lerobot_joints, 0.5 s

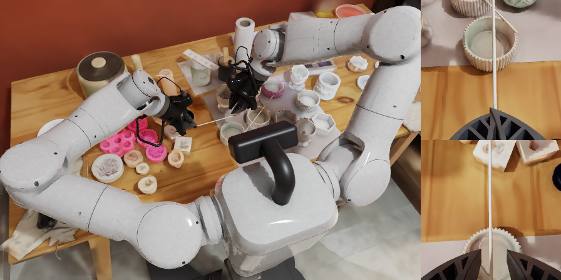R joints -120 66 109 -108 90 8 46, 381 -92 170, 1 43 -91, 100 0 0, 20. L joints 156 37 -154 -109 -64 31 -46, 380 51 145, 0 -57 -82, -100 0 0, 2. Camera -187 190 931, 52 -18 -83, -33 -94 0
{"right_j1.pos": -119.8, "right_j2.pos": 65.6, "right_j3.pos": 109.0, "right_j4.pos": -107.5, "right_j5.pos": 89.6, "right_j6.pos": 7.8, "right_j7.pos": 45.9, "right_grip.pos": 23, "left_j1.pos": 155.5, "left_j2.pos": 36.6, "left_j3.pos": -153.8, "left_j4.pos": -108.7, "left_j5.pos": -64.2, "left_j6.pos": 31.2, "left_j7.pos": -46.3, "left_grip.pos": 2}

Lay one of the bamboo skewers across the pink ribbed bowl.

{"right_j1.pos": -123.9, "right_j2.pos": 67.7, "right_j3.pos": 110.8, "right_j4.pos": -108.8, "right_j5.pos": 91.0, "right_j6.pos": 7.8, "right_j7.pos": 40.4, "right_grip.pos": 0, "left_j1.pos": 155.5, "left_j2.pos": 36.6, "left_j3.pos": -153.8, "left_j4.pos": -108.7, "left_j5.pos": -64.3, "left_j6.pos": 31.3, "left_j7.pos": -46.3, "left_grip.pos": 0}
